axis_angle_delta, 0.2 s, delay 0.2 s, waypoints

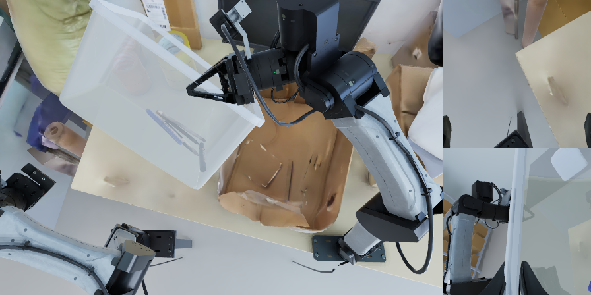R 240 71 490, -15 98 -15, 73 1 -68, 10. L 96 484 292, 31 41 -86, 80 -60 0, 98. Camera 2 -4 852, 35 8 -93, 2 -100 -7

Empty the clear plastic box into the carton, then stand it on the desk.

right position: -2.8 -7.1 6.0; rotation: 1.00 -0.05 0.04 5.5; gripper: 0.0
left position: 0.0 0.0 0.0; rotation: -0.05 -0.19 -0.98 0.1
